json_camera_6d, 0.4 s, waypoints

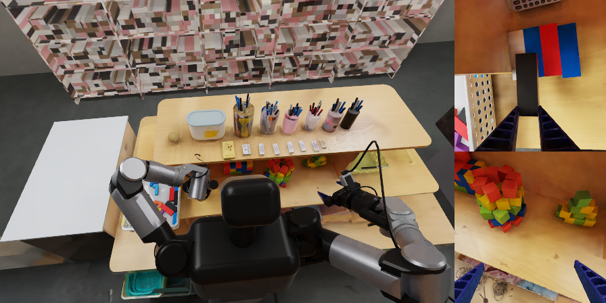R 441 156 1034, -36 -24 90, 89 -38 25, 103. L -155 190 1167, -17 21 96, 98 11 15, 24. Camera 1151, -2 -57 -82
{"right": {"position": [0.441, 0.156, 1.034], "rotation": [-0.286, -0.890, -0.354, 0.889, -0.385, 0.248], "gripper": 0.103}, "left": {"position": [-0.155, 0.190, 1.167], "rotation": [0.076, -0.972, 0.222, 0.982, 0.111, 0.150], "gripper": 0.024}}

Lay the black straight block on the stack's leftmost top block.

{"right": {"position": [0.441, 0.156, 1.034], "rotation": [-0.286, -0.890, -0.354, 0.889, -0.385, 0.247], "gripper": 0.103}, "left": {"position": [-0.163, 0.179, 1.184], "rotation": [0.000, -0.977, 0.212, 0.976, 0.046, 0.212], "gripper": 0.000}}
